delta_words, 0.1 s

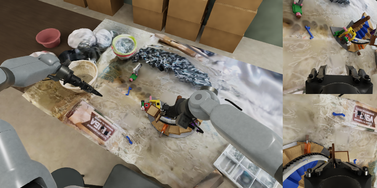R 95 744 345, -34 89 29, -84 -43 34, 6. L -228 783 483, 75 64 -17, 43 -66 -61, 51. Camera 949, 0 85 53, 100 0 0

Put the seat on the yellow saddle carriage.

R right 1 up 4 away 32 tipnear 9 cw 14 tipleft 3 close 6 L tipaway 0 open 1
